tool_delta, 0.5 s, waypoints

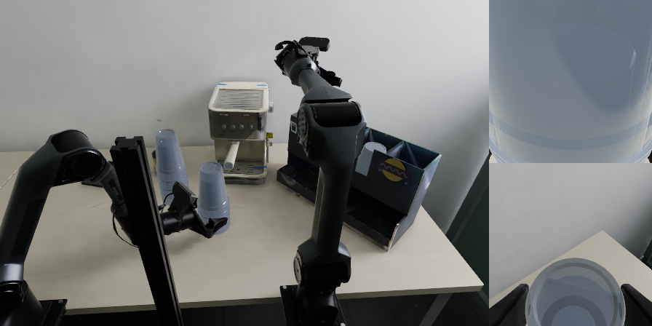R 213 308 861, 48 52 71, 82 1 -57, 64. L -95 611 648, 71 32 62, 66 0 -75, 99. Camera 664, 0 56 83, 100 0 0

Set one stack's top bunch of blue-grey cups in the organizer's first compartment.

R436498559501489499460 L489500506500502500501
